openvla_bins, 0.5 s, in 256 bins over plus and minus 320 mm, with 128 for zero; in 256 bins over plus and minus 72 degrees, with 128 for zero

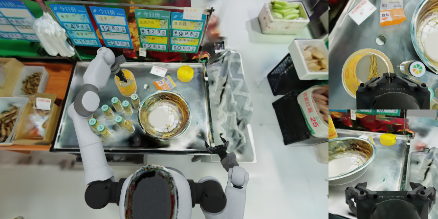R 313 186 1121, -21 -54 82, 97 -23 10, 102. L -270 -200 1228, 18 28 94, 44 83 -34, 3. Camera 1297, 0 -38 -92

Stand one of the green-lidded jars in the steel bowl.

128 128 128 128 128 128 255 128 128 128 128 128 128 101
